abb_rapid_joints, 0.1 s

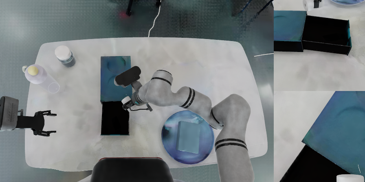R joints 64 98 -120 -89 -114 -89 213, 317 -19 115, 6 23 -97, 58 -80 -15, 31. L joints -4 -53 110 81 56 75 -81, 232 295 133, 5 -62 -79, -100 -9 0, 64. Camera 150 0 853, 29 -7 -95, -1 -100 7
T_ROB_R: MoveAbsJ [63.6,98.4,-119.6,-89.2,-114.2,-89.1,213.4], vmax, fine, tool0;
T_ROB_R: g_MoveTo 30.9;
T_ROB_L: MoveAbsJ [-4.3,-53.2,110.3,81.3,55.6,74.5,-81.0], vmax, fine, tool0;
T_ROB_L: g_MoveTo 63.5;

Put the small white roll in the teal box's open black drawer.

T_ROB_R: MoveAbsJ [69.3,106.1,-123.1,-88.5,-115.7,-88.3,219.8], vmax, fine, tool0;
T_ROB_R: g_MoveTo 0.0;
T_ROB_L: g_MoveTo 64.0;
